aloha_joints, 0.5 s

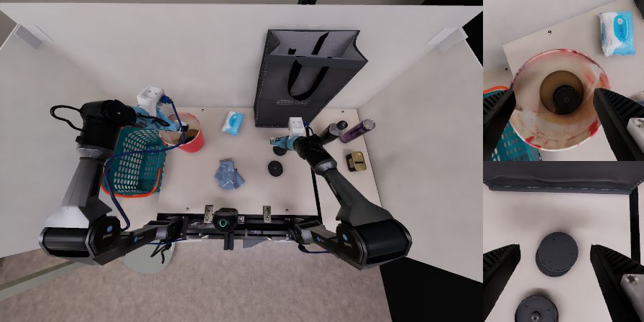R joints 10 92 -59 -11 35 19, 389 -235 87, 47 -1 -88, -1 -100 1, 85. L joints -1 91 -88 -9 63 24, 411 252 213, 47 -15 -87, -37 -93 -4, 93. Camera 110 -25 690, 28 0 -96, 1 -100 0
[-0.009, 1.588, -1.543, -0.152, 1.105, 0.411, 0.99, 0.177, 1.600, -1.036, -0.185, 0.614, 0.326, 0.90]

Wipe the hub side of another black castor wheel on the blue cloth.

[-0.034, 1.593, -1.535, -0.178, 1.086, 0.366, 0.99, 0.260, 1.661, -1.055, -0.417, 0.659, 0.817, 0.91]
